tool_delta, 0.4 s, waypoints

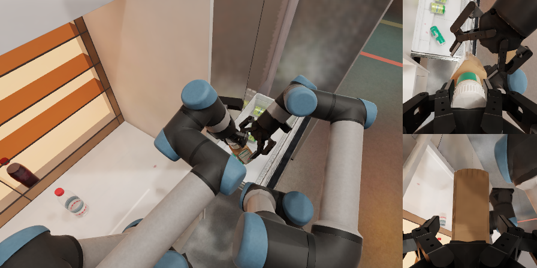R 156 691 466, -58 75 -31, 47 0 -88, 85. L 109 620 439, 41 90 16, 83 -30 -46, 42. Camera 1313, 0 79 61, 100 0 0

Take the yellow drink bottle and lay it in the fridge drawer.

R500500516500500500500 L500500500500500500461
